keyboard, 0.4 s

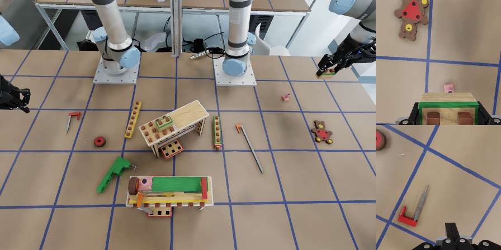R -618 601 401, 0 100 0, -86 0 -51, 0. L 644 542 595, 0 100 0, -100 0 -10, 64. Camera 809, 4 87 50, 100 -4 0

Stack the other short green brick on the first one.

L> a21 r6 s7 q1 x41
